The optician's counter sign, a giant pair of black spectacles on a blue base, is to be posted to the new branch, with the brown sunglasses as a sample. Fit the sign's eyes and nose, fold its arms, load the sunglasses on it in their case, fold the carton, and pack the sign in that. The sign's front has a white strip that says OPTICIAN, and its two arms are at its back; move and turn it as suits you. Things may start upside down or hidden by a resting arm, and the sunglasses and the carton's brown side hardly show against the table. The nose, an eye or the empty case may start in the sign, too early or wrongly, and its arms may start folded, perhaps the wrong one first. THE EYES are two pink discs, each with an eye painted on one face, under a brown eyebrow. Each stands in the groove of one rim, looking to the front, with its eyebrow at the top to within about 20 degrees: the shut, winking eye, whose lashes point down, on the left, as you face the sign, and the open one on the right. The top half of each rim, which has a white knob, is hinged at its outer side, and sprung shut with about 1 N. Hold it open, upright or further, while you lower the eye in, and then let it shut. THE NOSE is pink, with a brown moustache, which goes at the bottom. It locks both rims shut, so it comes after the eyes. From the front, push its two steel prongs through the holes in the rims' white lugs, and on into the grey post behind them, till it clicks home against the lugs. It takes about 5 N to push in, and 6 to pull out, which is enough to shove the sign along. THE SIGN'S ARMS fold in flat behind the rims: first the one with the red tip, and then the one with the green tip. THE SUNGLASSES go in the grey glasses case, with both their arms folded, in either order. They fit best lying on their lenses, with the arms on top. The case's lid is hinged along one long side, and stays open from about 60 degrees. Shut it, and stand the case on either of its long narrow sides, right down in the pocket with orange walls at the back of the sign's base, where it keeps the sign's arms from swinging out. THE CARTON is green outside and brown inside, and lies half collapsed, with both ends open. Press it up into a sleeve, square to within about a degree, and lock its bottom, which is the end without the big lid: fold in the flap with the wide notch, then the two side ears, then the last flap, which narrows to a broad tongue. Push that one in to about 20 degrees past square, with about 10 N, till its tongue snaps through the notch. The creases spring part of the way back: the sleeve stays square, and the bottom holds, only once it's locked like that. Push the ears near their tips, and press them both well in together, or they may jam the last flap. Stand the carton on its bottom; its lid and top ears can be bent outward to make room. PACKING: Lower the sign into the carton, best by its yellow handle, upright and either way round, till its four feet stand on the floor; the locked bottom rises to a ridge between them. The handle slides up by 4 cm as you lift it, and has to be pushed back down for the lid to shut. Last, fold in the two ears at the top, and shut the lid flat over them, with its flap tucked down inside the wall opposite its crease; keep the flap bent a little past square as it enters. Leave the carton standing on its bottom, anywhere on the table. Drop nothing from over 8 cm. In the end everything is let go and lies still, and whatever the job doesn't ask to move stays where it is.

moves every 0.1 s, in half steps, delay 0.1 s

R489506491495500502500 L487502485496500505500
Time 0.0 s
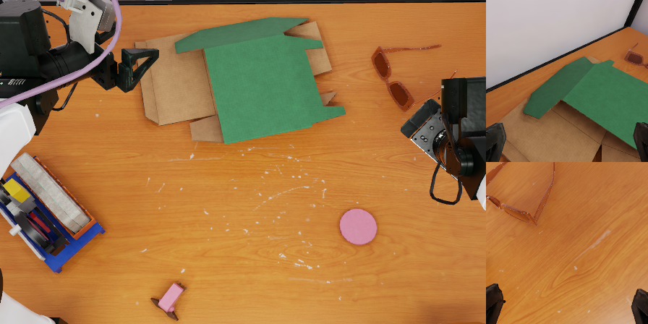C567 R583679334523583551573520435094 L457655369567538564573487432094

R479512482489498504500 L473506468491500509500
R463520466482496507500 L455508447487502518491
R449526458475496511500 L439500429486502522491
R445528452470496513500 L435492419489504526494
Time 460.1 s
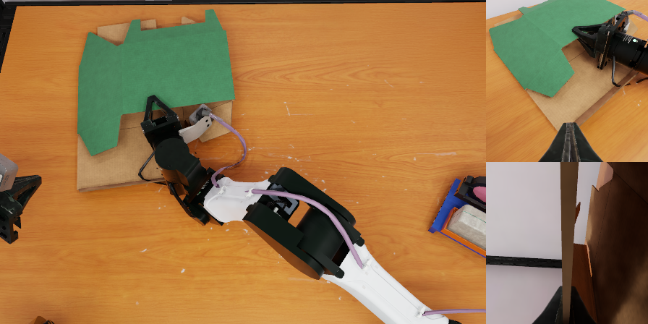C567 R456694365462503592506600499003 L418673315548550572584499445000

R551382503516462463498
R544400495520460461498
R533426484517456457498
R529448478518456453498
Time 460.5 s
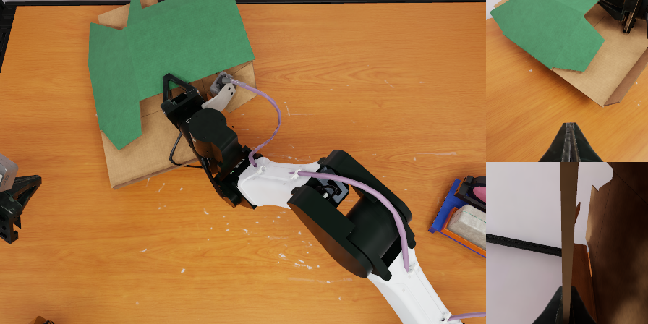C567 R466677366449503586521598509003 L418673315548550572584499445000

R527454475518454453498
R529454474521456457498
R528454471523456458498
R529456469525456459498
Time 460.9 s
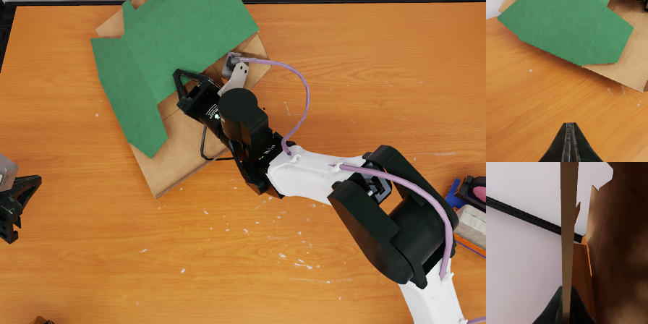C567 R471670363434509575537591522003 L418673315548550572584499445000

R528462466527456459498
R529468465528456462498
R530474463530456463498
R530480461531456464498
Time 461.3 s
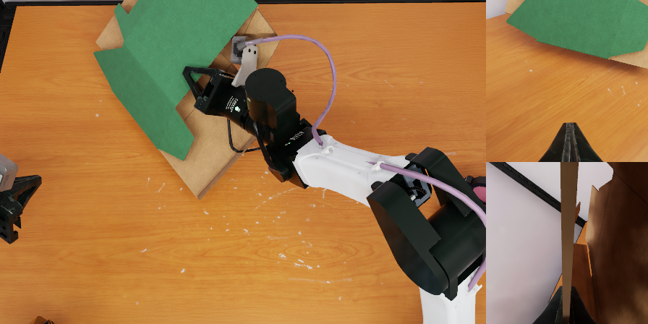C567 R476664359423513563546580540003 L418673315548550572584499445000

R532482457532456466498
R536484457534456467498
R539486456535456470498
R542490455536456472498
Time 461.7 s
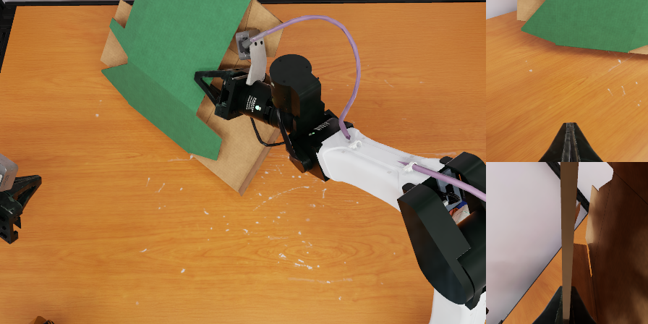C567 R480662355416516551547567557003 L418673315548550572584499445000

R544494454536456472498
R548500451537454475498
R550502450537454477498
R557506451538454479498
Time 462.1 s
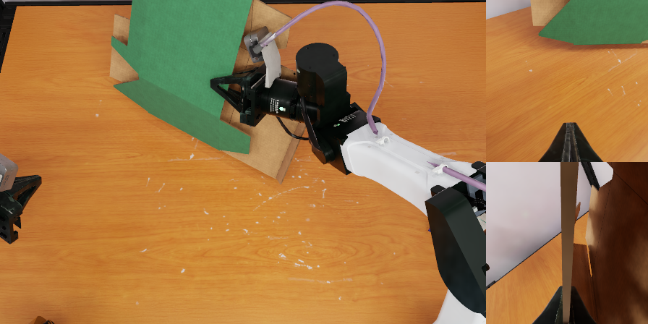C567 R488660350409520536541547578003 L418673315548550572584499445000

R559510450539454480498
R565514448540452483498
R565516448537454486498
R549512454526462490498
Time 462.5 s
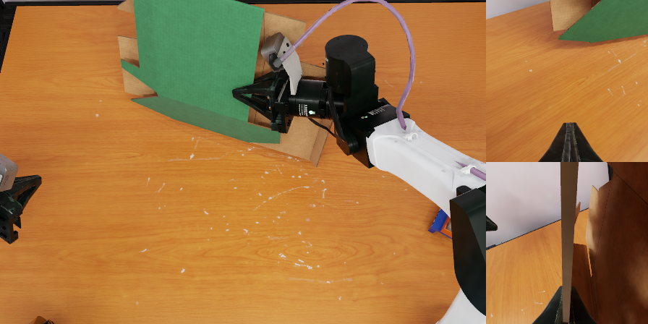C567 R496661347406522525531530590003 L418673315548550572584499445000

R544514456520466494498
R538512458517468497498
R539510461514470498498
R538508464512474499498
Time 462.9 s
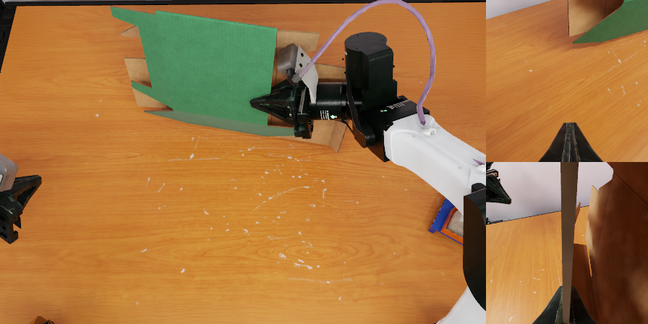C567 R504664343404524514518513598003 L418673315548550572584499445000

R533504469509478500498
R526498472506480501498
R521494472505482502498
R521490477505482502498
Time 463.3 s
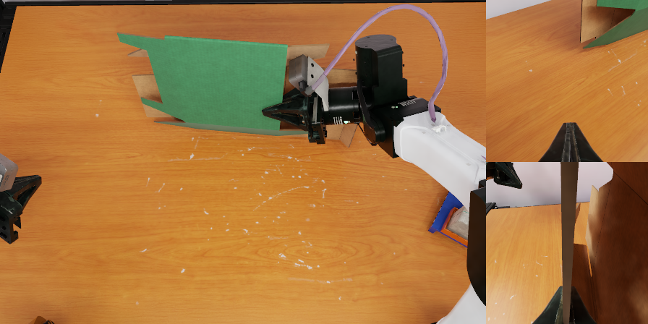C567 R508667340404526509511506599003 L418673315548550572584499445000

R522488479505484504498
R521484481503484503498
R515480485500488504498
R507476488498490505498
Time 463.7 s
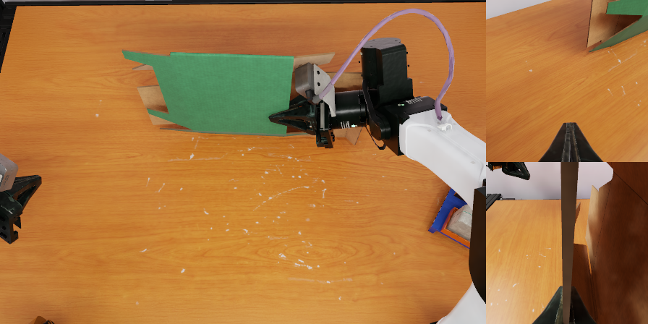C567 R511668339404527506507502600003 L418673315548550572584499445000

R505478489495490507498
R504478491494492508498
R504476491494492508498
R503478493492492508498
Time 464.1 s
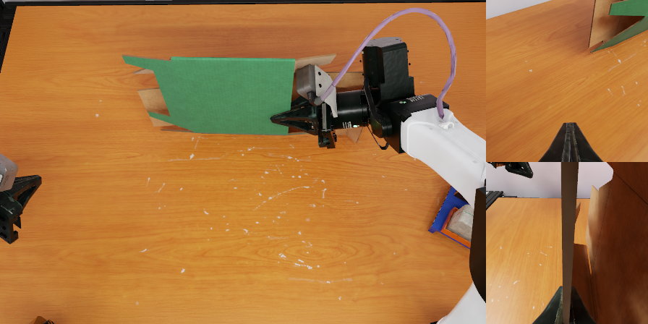C567 R511668338404527505505500600003 L418673315548550572584499445000

R503478493492494508498
R503478493493494506498
R503478493493494506498
R503478493493494506498
R503478493492494508498
R502478495492494508498
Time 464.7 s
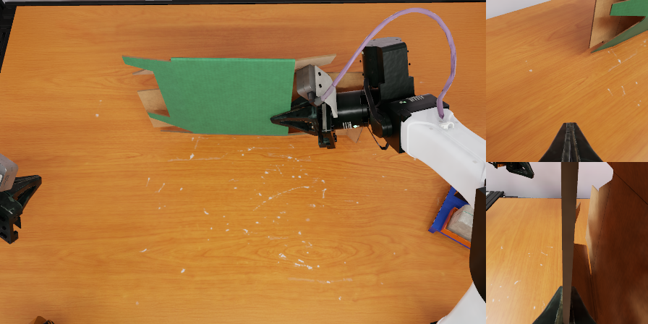C567 R511668338404527505505500600003 L418673315548550572584499445000

R502478495492494508498
R503478493492494508498
R502478495495494507498
R504482491493494506498
R503488488492494508498
R502498481492494508498
R503508473492494508498
R503520458492494508498
R504524447490494507498
R503534440487496505498
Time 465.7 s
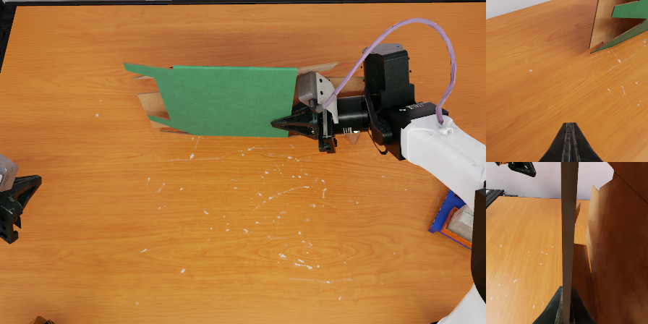C567 R511670336403526505504496600003 L418673315548550572584499445000

R501542439481496503498
R499548443478496501498
R497550446476496500498
R499550453477498503498
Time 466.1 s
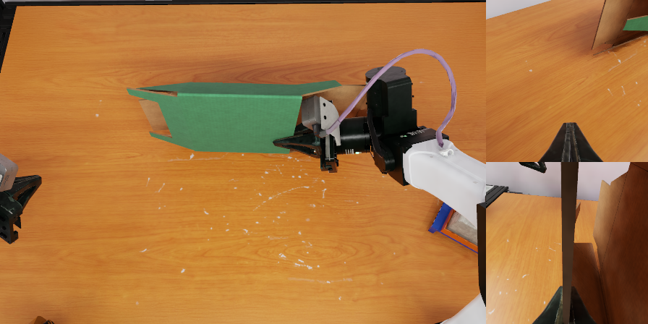C567 R512674330403524505504493600003 L418673315548550572584499445000

R499552458477498503498
R501550463477498503498 L516504498500508500500
R500546470479498504498 L534508498501518498500
R500548471477498503498 L562516494503530497500
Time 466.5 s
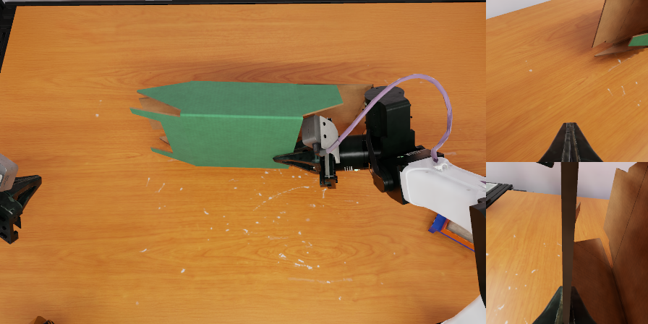C567 R512678325403523505504492600003 L418673315548550572583499445000

R500554471477498503498 L584522493506542496500
R499552473475496502498 L578522493504538495500
R499554473474496499498 L576518496508540497500
R500554476474496499498 L577516499512542497500
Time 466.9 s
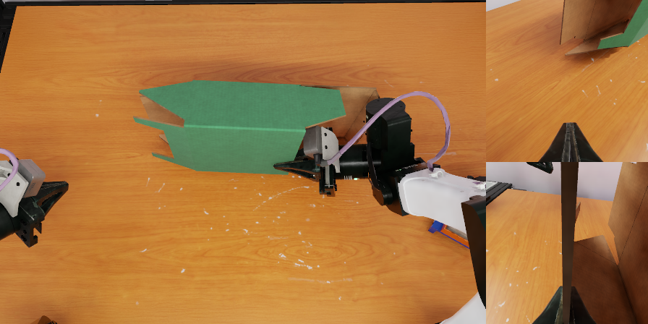C567 R512681323402521506504490599003 L428676313560549563574496433000

R500550476474496499498 L570512500512538497500
R500552476474496499498 L571512498512538497500
R500550476471496500498 L563508502512534497500
R500546476471496500498 L564508500512534497500
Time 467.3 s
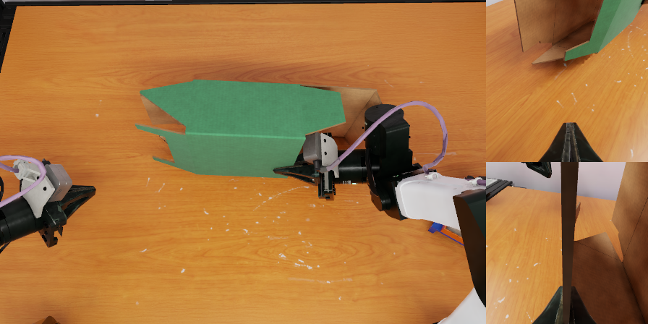C567 R512684322402520507504488599003 L440680312572547551559497419000

R500544476471496500498 L550508500511528496500
R500544476472496499498 L540504503511522496500
R500544476472496499498 L534502502510520498500
R500546476470496498498 L534502502510518498500
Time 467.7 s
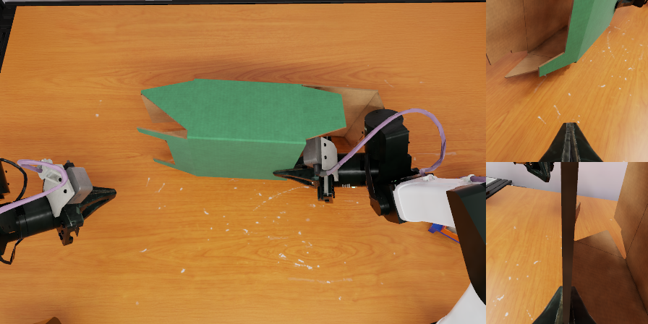C567 R512686322402519507505488599003 L447682312579545542548498412000

R500546476470496498498 L530502500508516497500
R499542478470496498498 L521500503508512497500
R500544476470496500498 L512498503505508498500
R500548476470496500498 L507498503505506498500
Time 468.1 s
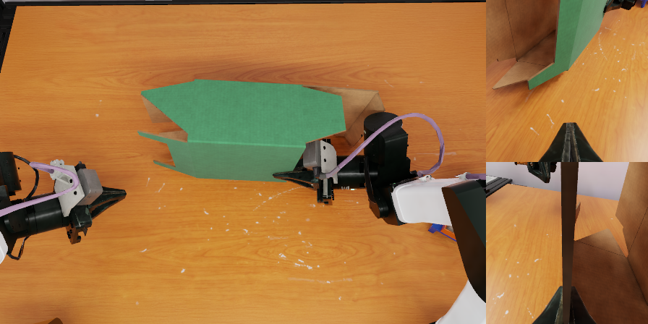C567 R512688322402519507505487599003 L450682311582544538543500410000

R501550474470496500498 L508496501505506498500
R501550474470496498498 L508496501503506497500
R500546476470496498498 L508496501503504497500
R502542477470496498498 L506496501503504497500
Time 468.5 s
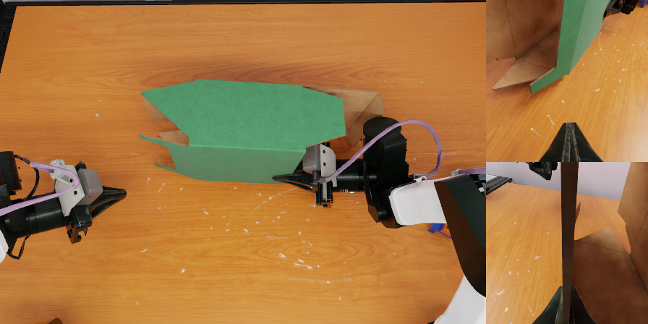C567 R512690321402518507505486599003 L450682312582543538542500409000

R502540477469496497498 L506496501503504499500
R502538477469496497498 L507496499
R502536477469496497498 L507496499
R502536477469496497498 L507496499
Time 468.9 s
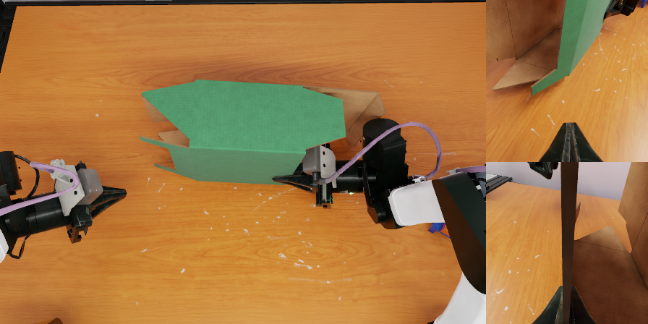C567 R512690321402518507505486599003 L451682312582543538542500409000

R502538477469496497498 L507496499
R502536477469496497498 L507496499
R502536477469496497498 L506496501
R502536477469496497498 L504496502
R501536478469496497498 L502496501
R502536477469496497498 L501496503
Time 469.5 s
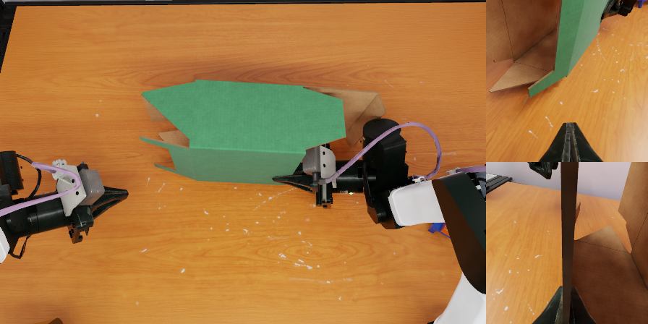C567 R512691321402518507505486599003 L451682311582543537541500409000

R501534478470496498498 L501496503
R503530479470496498498 L501496503
R503528479472496499498 L501496503
R503528479472496499498 L501496503
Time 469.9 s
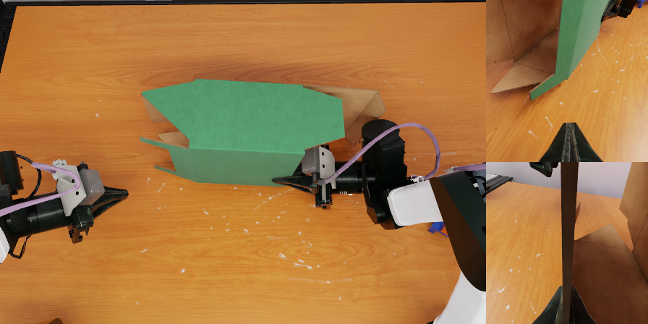C567 R512691321402518507504487599003 L451682311582543537541500409000

R503528479472496499498 L501496503
R503528479472496499498
R503528479472496499498
R503528479472496499498
R503528479473496497498
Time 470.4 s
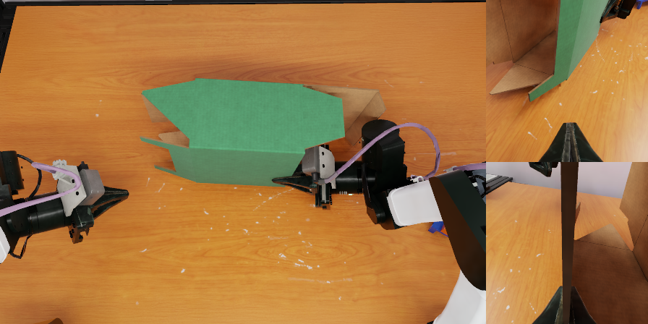C567 R512692321402518507505488599003 L452682311583543537541500409000

R503528479473496497498
R503526479473496497498
R503526479473496497498
R502528481470496498498
R502530481469496497498
R500534485463496495498
R499536487459494495498
R498538490453494492498
R498536495453494492498
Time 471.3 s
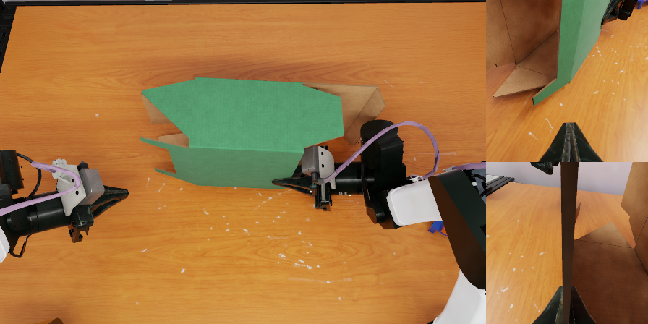C567 R512693320402519505504492600003 L451682312583542537541500409000

R499532493457496494498
R500530491461496494498
R500528489467496496498
R501526487469496497498
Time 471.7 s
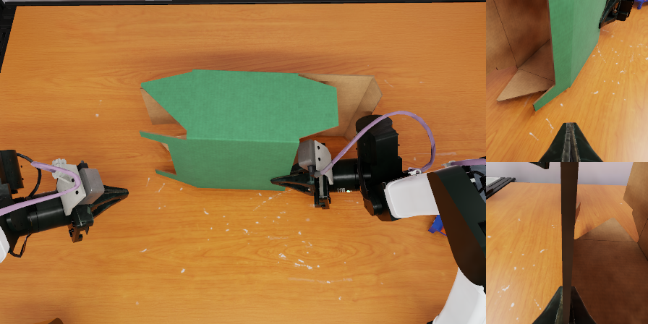C567 R512694321402521504504499600003 L451682312583542537541500409000

R501524487471496496498
R501522487473496497498
R501520487475496498498
R501518487477496498498
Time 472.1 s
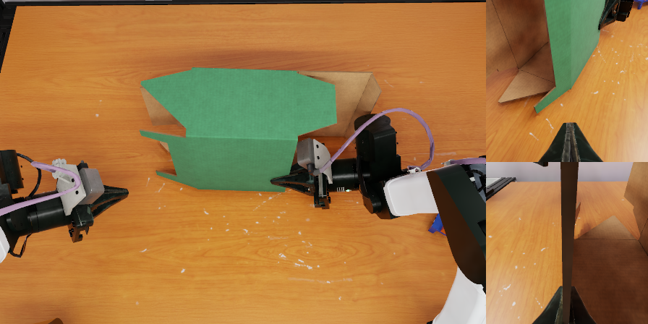C567 R512695322403522503504503600003 L451682312583542537541500409000

R501518487477496498498
R501518487477496498498
R501518487477496498498
R501518487477496498498
R501518487477496498498
R501518487478496499498
R502514486480496500498
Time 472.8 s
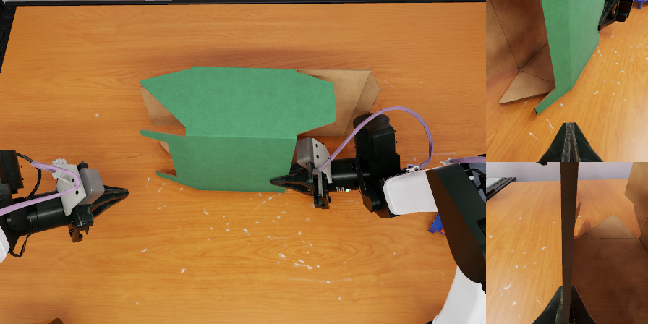C567 R511696322403523502503505600003 L451682312583542537541500409000

R502514486483498499498
R503514488486500498498
R503514488486500498498
R503514488486500498498
R503514488486500498498
R503514488486500498498
R503514488486500498498
R503514488486500498498
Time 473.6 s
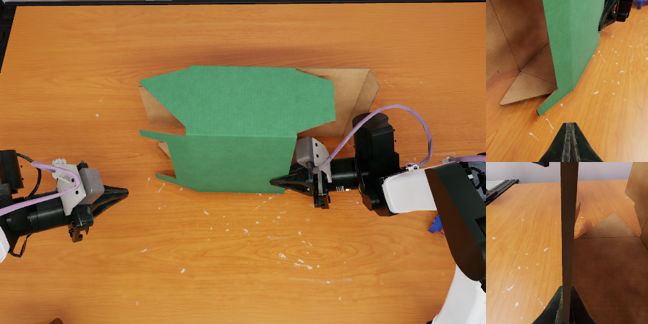C567 R511696321402522501502506600003 L451682312583542537541500409000

R502514490487500499498
R504512491490500498498
R503512493492500499498
R503512493493500497498
